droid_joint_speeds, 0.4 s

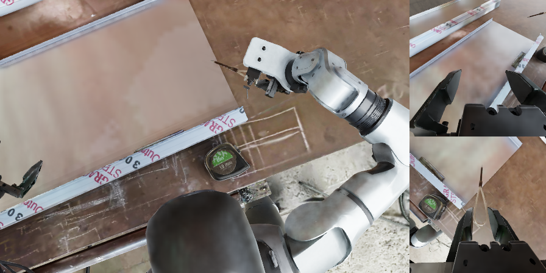R joints -57 -78 26 -16 53 69 40, 289 -187 140, 32 34 -89, 74 -67 1, 25. L joints -12 70 26 4 -31 37 -70, 289 281 162, 58 -57 -58, -69 -72 1, 81. Camera 99 -7 956, 14 -5 -99, -32 -95 0

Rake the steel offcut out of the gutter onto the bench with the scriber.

[-0.42, 0.18, 0.40, 0.08, -0.32, -0.02, 0.35, 1.00, 0.00, 0.00, 0.00, 0.00, 0.00, 0.00, 0.00, 0.00]
